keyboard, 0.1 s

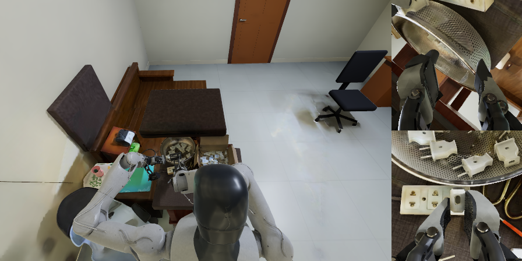R -123 1000 573, -18 61 77, 97 0 23, 15. L -239 966 588, 57 71 41, -79 61 5, 37. Camera 1078, -1 75 66, 100 2 0

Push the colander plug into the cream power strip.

R> a1 f3 k1 x15 L> x1
